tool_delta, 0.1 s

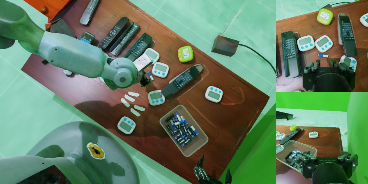R 296 866 -100, 38 58 72, 88 3 -48, 103. L 42 950 251, 31 93 20, 56 -1 -83, 35. Camera 1012, 0 98 19, 100 0 0

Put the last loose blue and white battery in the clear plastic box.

L499494503501500500501
